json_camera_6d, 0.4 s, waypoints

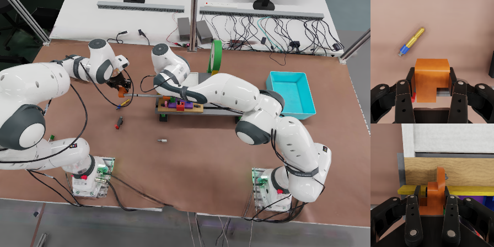R -102 -189 1085, 0 34 94, 100 2 -1, 38. L -362 -197 1083, 0 38 93, 100 3 -1, 45. Camera 1113, 1 -41 -91
{"right": {"position": [-0.102, -0.189, 1.085], "rotation": [0.017, -0.941, 0.337, 1.000, 0.016, -0.007], "gripper": 0.038}, "left": {"position": [-0.362, -0.197, 1.083], "rotation": [0.028, -0.925, 0.378, 1.000, 0.026, -0.011], "gripper": 0.045}}

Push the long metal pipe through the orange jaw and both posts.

{"right": {"position": [-0.102, -0.190, 1.085], "rotation": [0.019, -0.942, 0.336, 1.000, 0.018, -0.006], "gripper": 0.038}, "left": {"position": [-0.364, -0.194, 1.079], "rotation": [0.020, -0.939, 0.342, 1.000, 0.021, -0.001], "gripper": 0.005}}
